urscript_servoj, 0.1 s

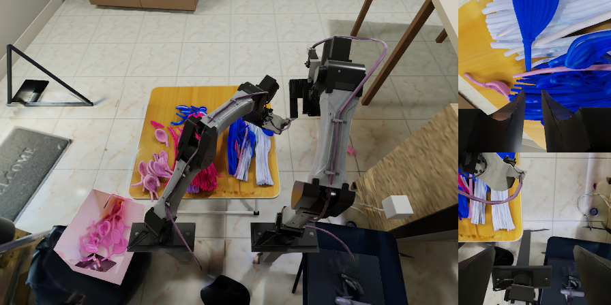R joints -11 85 112 -88 -5 -10, 273 -254 325, 49 0 -87, 1 -100 1, 87. L joints -40 139 130 -62 -3 80, 444 -107 89, 28 -16 -95, -82 48 -33, 18. Camera -187 -39 914, 50 2 -87, 0 -100 -2
servoj([-0.1846, 1.4830, 1.9475, -1.5315, -0.0871, -0.1757]) # right
rq_move(0) # right
servoj([-0.7000, 2.4314, 2.2629, -1.0750, -0.0535, 1.4050]) # left
rq_move(204) # left

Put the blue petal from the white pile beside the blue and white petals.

servoj([-0.7117, 2.4162, 2.2618, -1.0736, -0.0372, 1.4159]) # left
rq_move(202) # left
